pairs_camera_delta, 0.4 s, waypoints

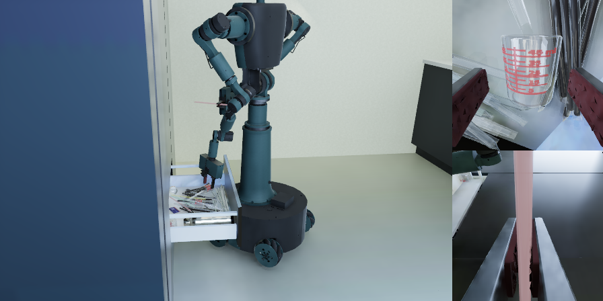R -42 -257 2234, -33 32 -89, 1 -94 -35, 5. L -93 177 2116, -13 91 38, -66 -37 66, 53. Base. Camera 943, 0 -94 -34

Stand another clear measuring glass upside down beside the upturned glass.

R: position x=+0 y=+0 z=+0 rotation rx=+0.1 ry=+0.0 rz=-0.1 grip=-2 | L: position x=-1 y=+21 z=+12 rotation rx=+0.1 ry=-0.1 rz=-0.1 | base forward=+0 left=+0 turn_left=+0.0
